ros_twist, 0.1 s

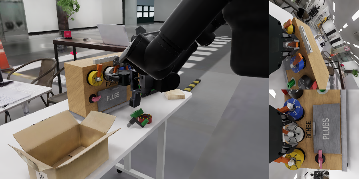R 559 14 216, 100 -8 0, 8 100 -1, 66. L 536 -7 266, 91 9 -39, -9 -90 -43, 22. Camera -128 780 500, 55 -76 -33, -81 -58 0

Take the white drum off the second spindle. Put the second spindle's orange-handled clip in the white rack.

right_twist: {linear: {x: 0.023, y: 0.001, z: 0.000}, angular: {x: 0.00, y: 0.00, z: 0.00}}
right_gripper: {position: 0.025}
left_twist: {linear: {x: 0.000, y: 0.000, z: 0.000}, angular: {x: 0.00, y: 0.00, z: 0.00}}
left_gripper: {position: 0.000}
